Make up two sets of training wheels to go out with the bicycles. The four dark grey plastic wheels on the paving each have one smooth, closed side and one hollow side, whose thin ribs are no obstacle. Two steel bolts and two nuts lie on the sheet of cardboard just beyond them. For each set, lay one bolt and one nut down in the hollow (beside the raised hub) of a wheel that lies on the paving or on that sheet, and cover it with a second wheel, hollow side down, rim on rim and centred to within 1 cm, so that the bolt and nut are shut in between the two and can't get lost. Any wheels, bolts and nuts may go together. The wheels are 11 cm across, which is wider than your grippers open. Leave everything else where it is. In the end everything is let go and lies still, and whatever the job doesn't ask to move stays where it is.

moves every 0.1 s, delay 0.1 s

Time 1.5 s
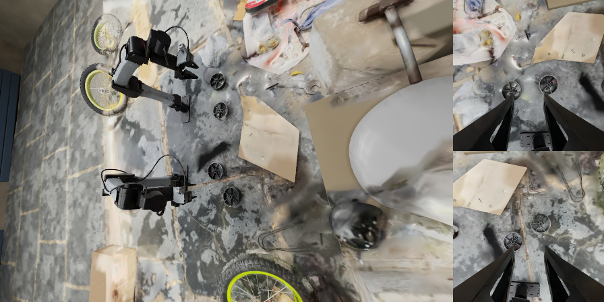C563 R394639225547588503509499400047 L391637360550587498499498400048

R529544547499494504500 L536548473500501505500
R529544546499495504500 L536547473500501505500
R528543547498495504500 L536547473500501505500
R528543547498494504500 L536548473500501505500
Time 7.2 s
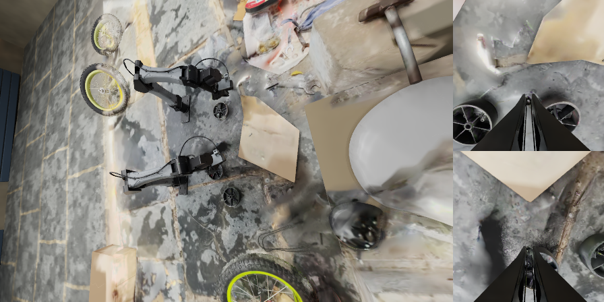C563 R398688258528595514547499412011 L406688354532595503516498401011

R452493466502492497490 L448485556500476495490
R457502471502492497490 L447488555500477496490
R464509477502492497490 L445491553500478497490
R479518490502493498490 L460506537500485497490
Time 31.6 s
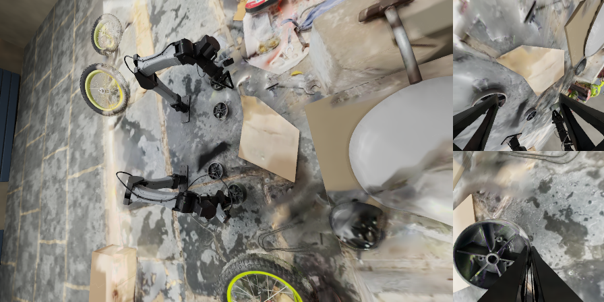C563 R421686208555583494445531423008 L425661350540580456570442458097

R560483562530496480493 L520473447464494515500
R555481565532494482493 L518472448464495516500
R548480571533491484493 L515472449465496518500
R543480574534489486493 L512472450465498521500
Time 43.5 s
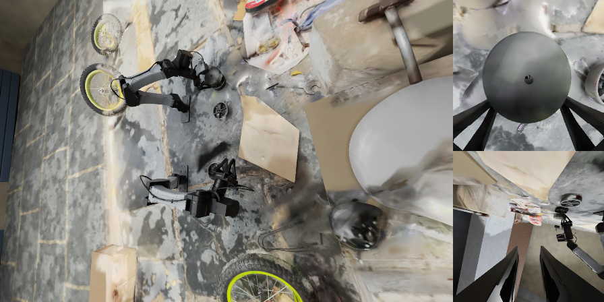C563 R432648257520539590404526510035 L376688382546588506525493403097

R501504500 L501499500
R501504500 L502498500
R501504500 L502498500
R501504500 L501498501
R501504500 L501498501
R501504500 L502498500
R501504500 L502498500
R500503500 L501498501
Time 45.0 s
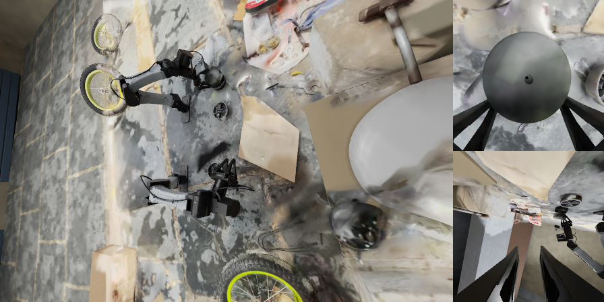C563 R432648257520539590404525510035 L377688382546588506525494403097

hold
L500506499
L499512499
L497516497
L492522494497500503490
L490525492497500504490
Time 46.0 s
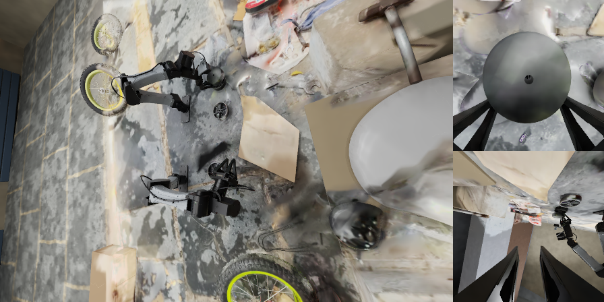C563 R432649257520539590404525510035 L379691384549587508525495403096

L490513493497500503490
L491513493497500503490
L491513493497501503490
L493510494498501503490
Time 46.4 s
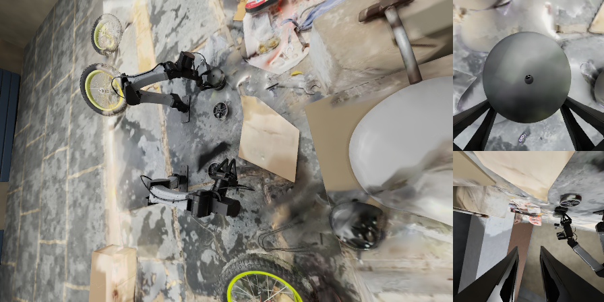C563 R432649257520539590404525510035 L378692383548587508525494403096

L496505496
L498503498
L498502499
L499502499
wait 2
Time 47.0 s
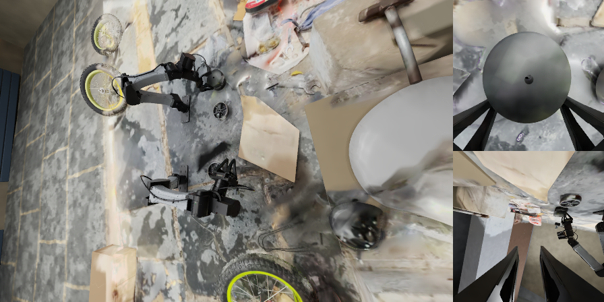C563 R432649257520539590404525510035 L377694382547588506525494403096

hold
hold
L499500500500500500514
hold
hold
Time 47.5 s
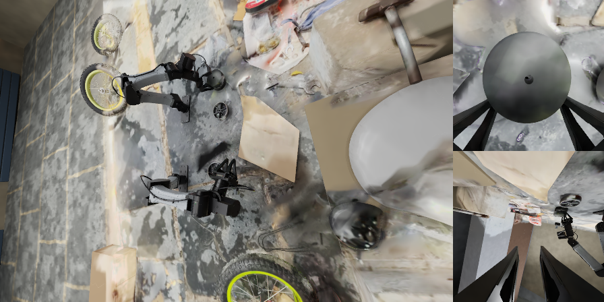C563 R432649257520539590404525510035 L377694382547588506525494403097

hold
hold
hold
L493493498
L487487496
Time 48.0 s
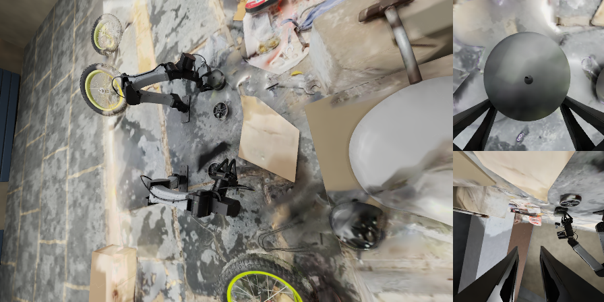C563 R432649257520539590404525510035 L376694382546588506525493403097

L485471498
L487458502
L493442506503500501500
L498430509505500502500
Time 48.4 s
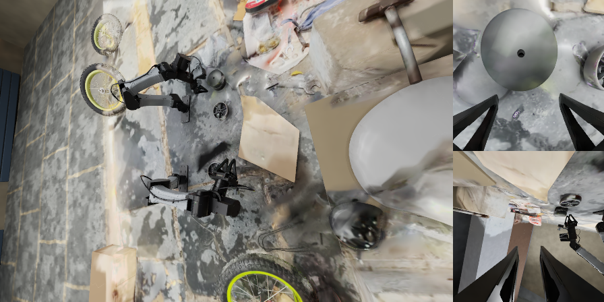C563 R432649257520539590404525510035 L368688378541591501525490404097

L500435511506500503500
L499446512506500504500
L501467511506499502500
L504482511506499500500
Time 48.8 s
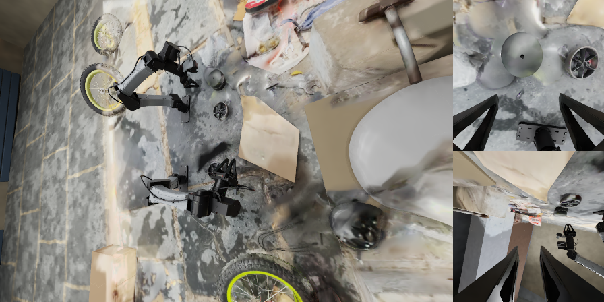C563 R432649257520539590404525510035 L366670378536593501524492403097

L503490509505499500500
L502490508504499500500
L503490508504499499500
L503490508504499499500
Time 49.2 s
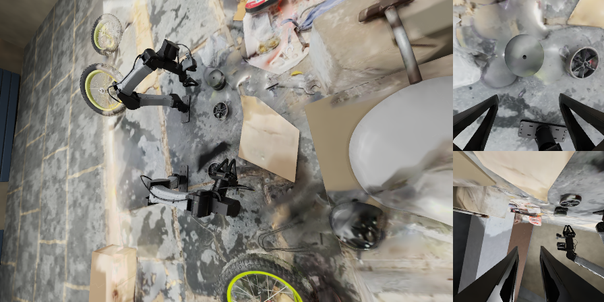C563 R432649257520539590404525510035 L366669378535594502525493403097

L503493506503499499500
L502496504
L501498502
hold
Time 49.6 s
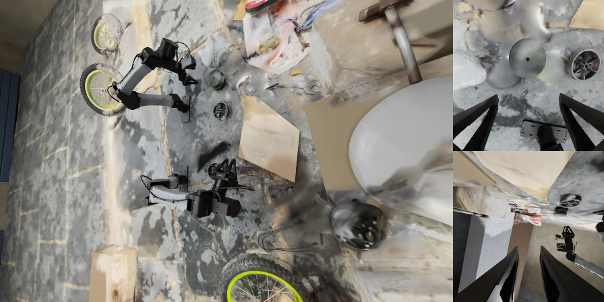C563 R432649257520539590404525510035 L367667380536593505525496403097

hold
hold
hold
L505505491500498500460
L509510483500497500460
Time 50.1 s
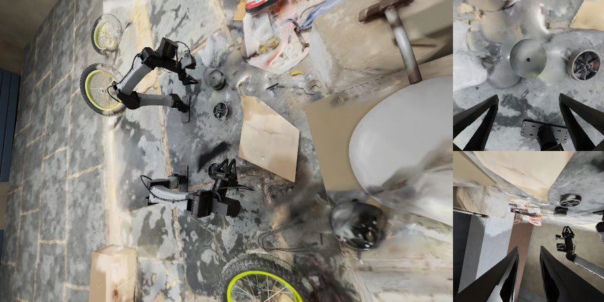C563 R432649257520539590404525510035 L367667380536593506525496403087

L515518470500494500462
L515528462498490502481
L516534456498486503491
L516536457498482503500
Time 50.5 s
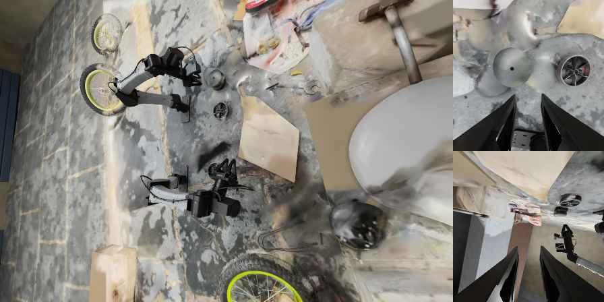C563 R432649257520539590404525510035 L374669371538592506522497402040

L516540456498479504500
L516541457499478504500
L513537465500479503500
L509532473501481503500
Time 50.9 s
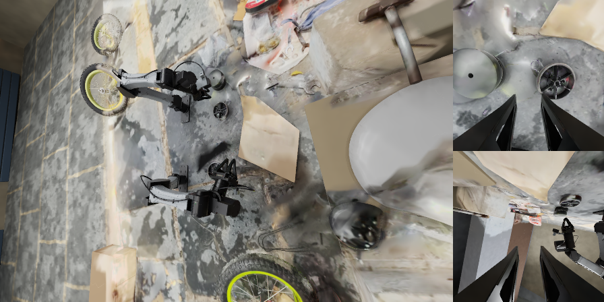C563 R432649257520539590404525510035 L385679351537593507531495405040

L501522489501485502500
L496514499501489502500
L495507505501492500500
L495507504502496501500
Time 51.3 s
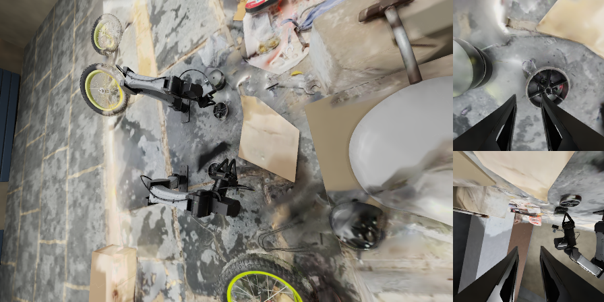C563 R432649257520539590404525510035 L388684346535593511542495410040

L495507503502497501500
L495508502
L494508502
L495506502
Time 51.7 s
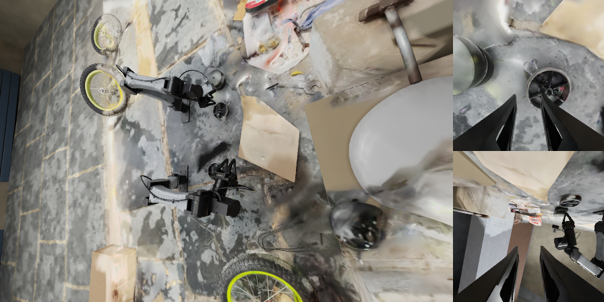C563 R432649257520539590404525510035 L388685346534593513545496411040

L497503501
hold
hold
hold
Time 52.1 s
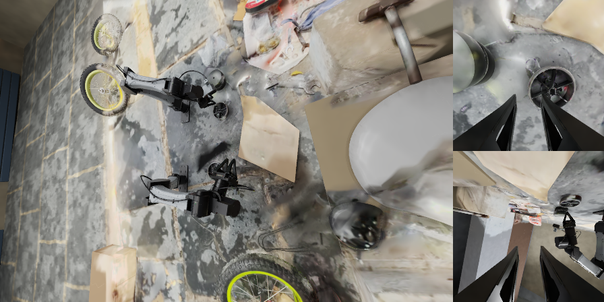C563 R432649257520539590404525510035 L387686346533593514546497411040

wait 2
L501510500
L502521500
L499528500
L497529501500501503500
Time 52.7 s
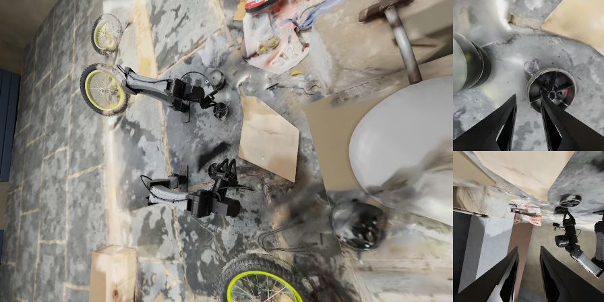C563 R432649257520539590404525510035 L388690346536592514546496411040

L497525501
L498522500
L497515500
L497509500
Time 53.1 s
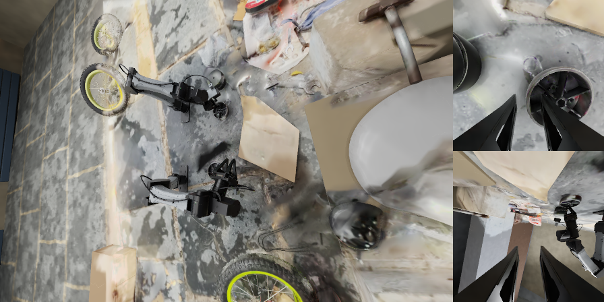C563 R432649257520539590404525510035 L388698346535593514546496411040

L499503500
L500502500
L499502500
L499502500
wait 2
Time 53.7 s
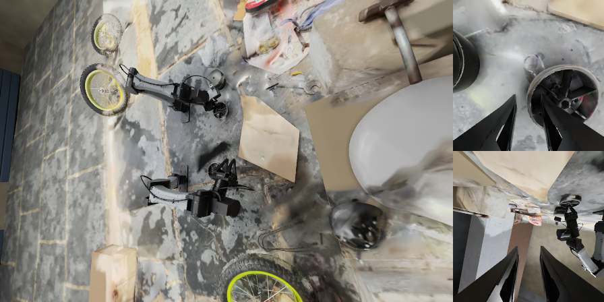C563 R432649257520539590404525510035 L387699346534593514546497411040

hold
hold
hold
hold
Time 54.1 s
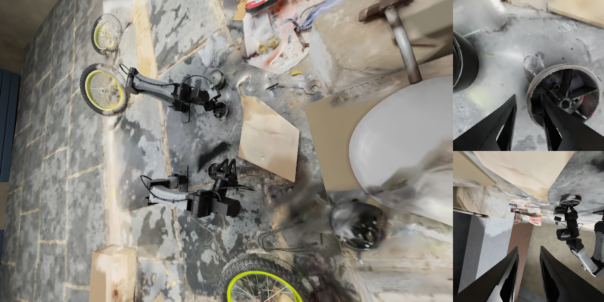C563 R432649257520539590404525510035 L387699346534593514545497411040

hold
hold
R500499500500500500540 L500501500500500500460
R500499500500500500540 L500503500500500500460
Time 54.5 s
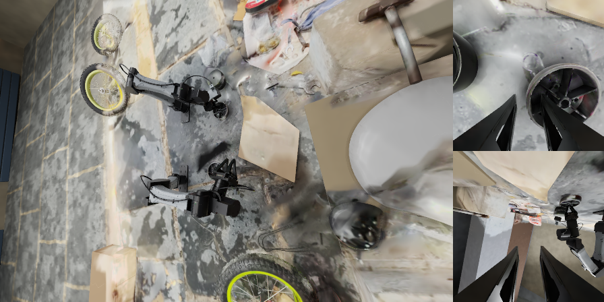C563 R432649257520539590404525510045 L387699346534593513545497411028

R501499500500500499540 L500502500500500500484
R501499500500500499524 L500502500500499500493
R500500500500500500512 L500489500500499500493
L500475500500499500493
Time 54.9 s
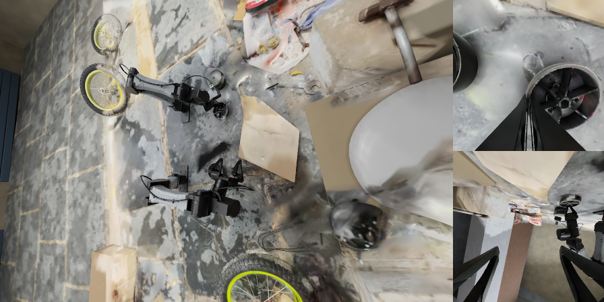C563 R432649257520539590404525510097 L387699346534593513544497410007

L512456494497499497493
L528440486493499490493
L553443472485498482493
L563456462479498480493
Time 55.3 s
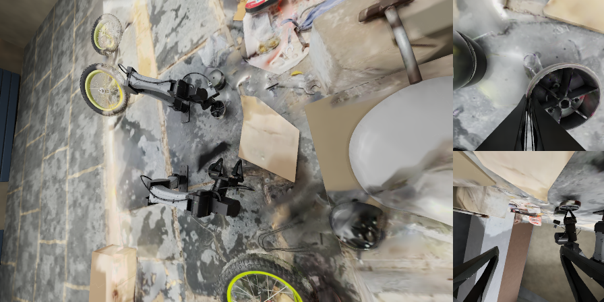C563 R432649257520539590404525510097 L389690345531594511544496410007

L566471454475498481493
L564480450474498483493
L562480447472499484493
L562476445471500484493
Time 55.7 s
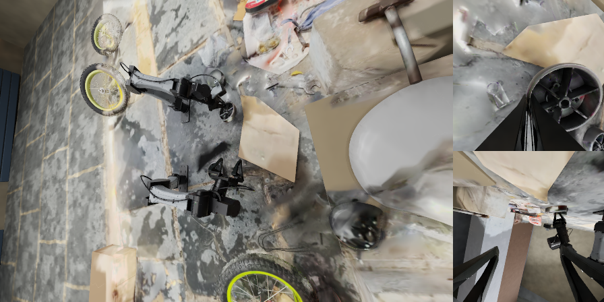C563 R432649257520539590404525510097 L409683333551586493542468415007

L560472442470503485493
L558470440469505485493
L555468437467508485493
L552467436467509485493
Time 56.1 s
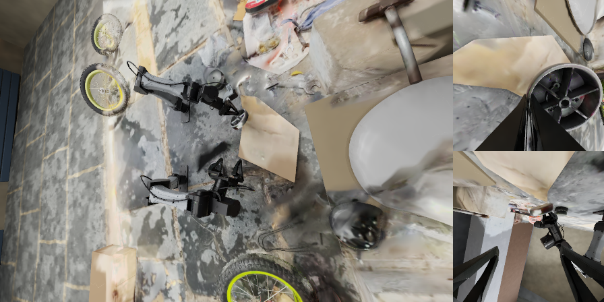C563 R432649257520539590404525510097 L429678319565569469531438427007

L546466433465513486493
L542465431465517486493
L531467430465522487493
L522469431466525488493
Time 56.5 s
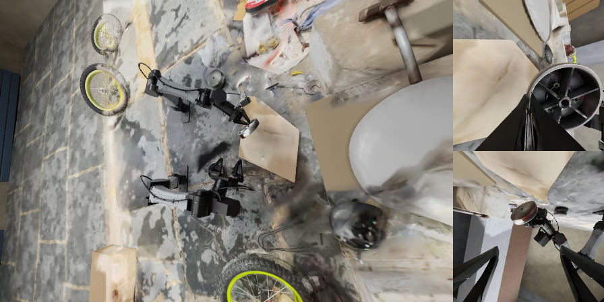C563 R432649257520539590404525510097 L446671302571540442508414450007

L507475434469529489493
L497480438472532489493
L485488445477534489493
L477494450480535490493
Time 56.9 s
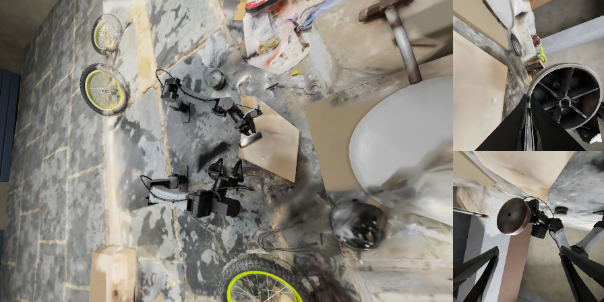C563 R432649257520539590404525510097 L450667285557504418480404481007

L475497459485532492493
L476498466489528495493
L483494478493519498493
L490490488496511499493
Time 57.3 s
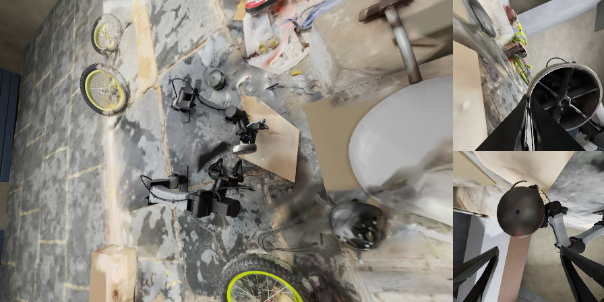C563 R432649257520539590404525510097 L445671275530485406467406505007

L496487493498506499493
L499485495498503498493
L500486496498502498493
L501487496498502498493
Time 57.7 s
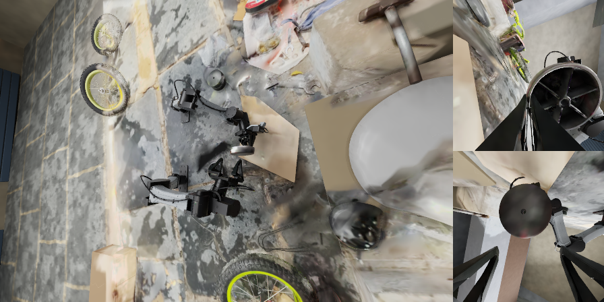C563 R432649257520539590404525510097 L443671274525484404469405508007

L501489496499501498493
L500493497
L499498498
hold
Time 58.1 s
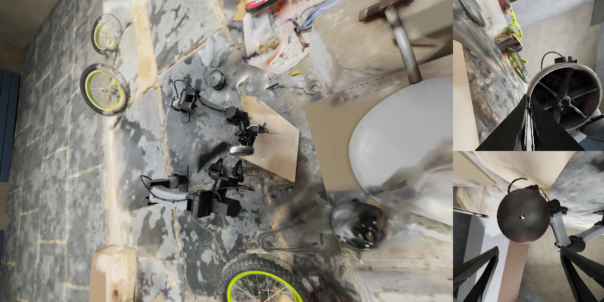C563 R432649257520539590404525510097 L443668273523482404468406509007

hold
L501498501
L501498501
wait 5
L500498500
L500498500
L500498501
L500498500
hold
hold
hold
R503499509
R505498517500500498500
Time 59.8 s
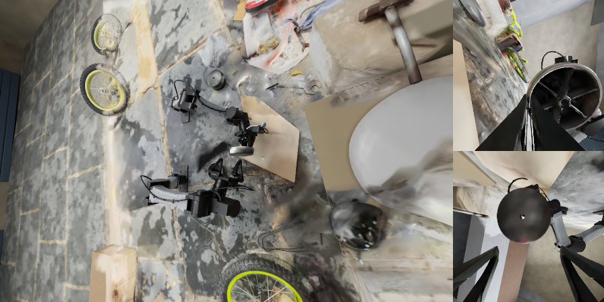C563 R432649257520539590404525511097 L443668273523483404468406509007

R506498525
R504497533500499500500
R503500529
R504506522
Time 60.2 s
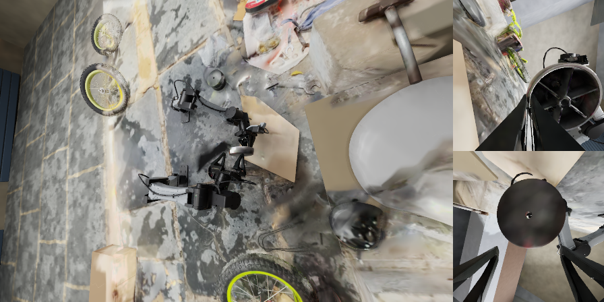C563 R435649264521538590405530510097 L443668273523483404468406509007

R504512511499502502500
R504514505
R503514503
R503512503
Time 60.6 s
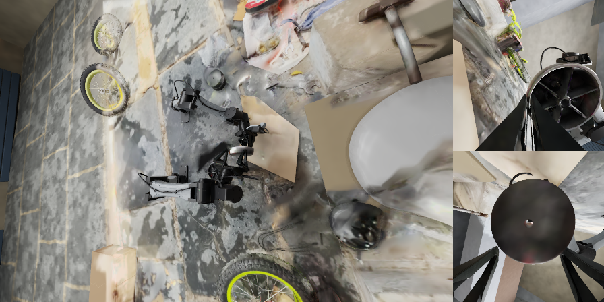C563 R437652267522538590405528511097 L443668273523483404468406509007

R502508503
R501506503 L500498500
R501505503 L500498501
R501505503 L499498500
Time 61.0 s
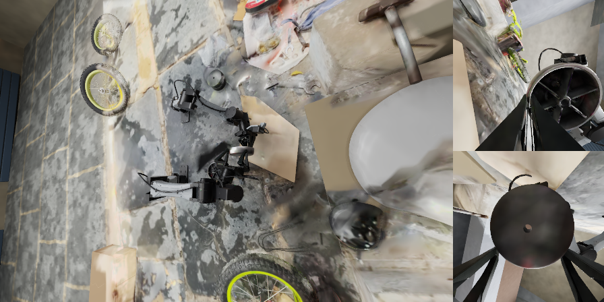C563 R437654267522538590405527512097 L443668273523483404468406509007

R501504503 L499498500
R501504503 L499498500
R501504502
R501504502
R501503501
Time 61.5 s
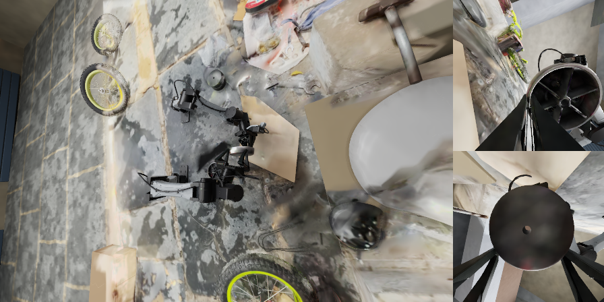C563 R437654268522538590405528511097 L443668273524483404468406509007

R501503501
R501502501
R501502501
R500502501
R500502501
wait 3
R500501500500499501460
R500501500500499501460
R500501500500500500460
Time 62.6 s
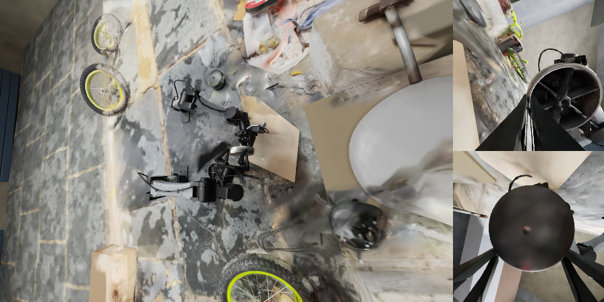C563 R437654268522538590405529511097 L443668273524483404468406509007

R501501500500500500460
R500502500500500501460
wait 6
L500499500499500500529
L500499500499500500529
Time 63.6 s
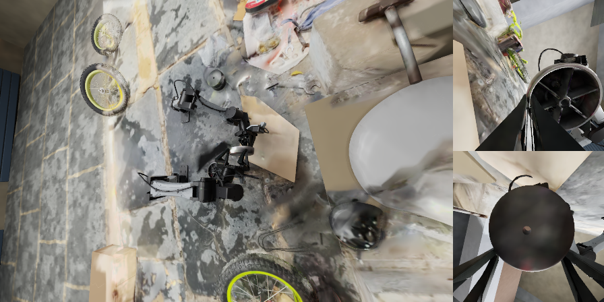C563 R437654268522539590405529511097 L443668273524482404467406509011

L501501500500500500520
R501498498 L502508500
R501498498 L502508500
R501498498 L502508500
R499497486 L505508514
R496497473501499499490 L508507527501498501500
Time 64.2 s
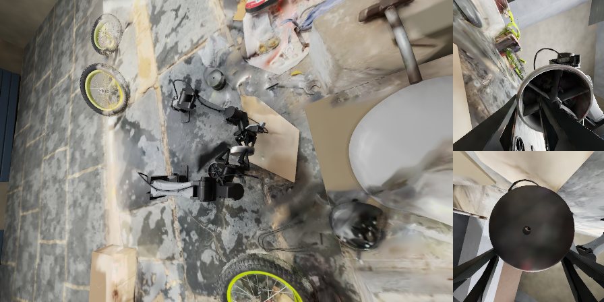C563 R437655268521540589405528510097 L442666273522481404466406510035

R488498472494495488490 L518499535506491502500
R484499473487492475490 L532492545510483503500
R477498481481487464490 L538479548513477499500
R467497486477484460490 L538471546515474494500
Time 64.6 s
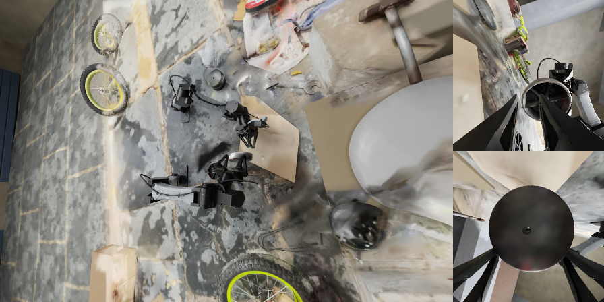C563 R433659261519545587406533504096 L447666280530491405475403501035

R462491485474482457490 L533478545519474493500
R460490484473481457490 L530486548522474494500
R461495483472479458490 L524491553525475495500
R461502482471477460490 L519491558528477495500
